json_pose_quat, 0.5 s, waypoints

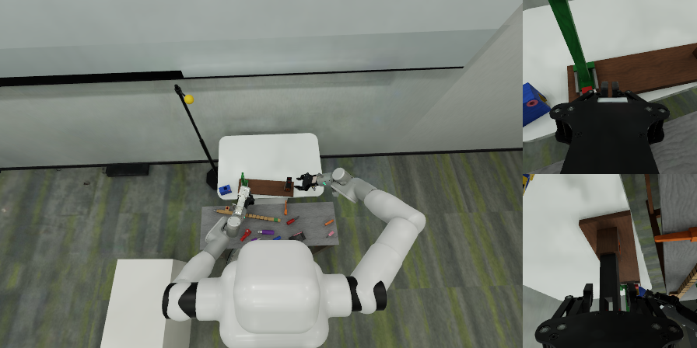R 483 -166 141, 21 63 -75, -94 34 2, 36. L 463 88 65, 78 -25 -57, -32 -95 -3, 5. Camera 37 14 1368, 38 0 -93, -4 -100 -2
{"right": {"position": [0.483, -0.166, 0.141], "rotation": [0.284, -0.535, 0.767, 0.211], "gripper": 0.036}, "left": {"position": [0.463, 0.088, 0.065], "rotation": [0.063, 0.875, -0.149, 0.457], "gripper": 0.005}}

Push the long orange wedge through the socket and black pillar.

{"right": {"position": [0.457, -0.158, 0.160], "rotation": [0.293, -0.446, 0.826, 0.183], "gripper": 0.026}, "left": {"position": [0.467, 0.024, 0.066], "rotation": [0.093, 0.884, -0.237, 0.392], "gripper": 0.002}}
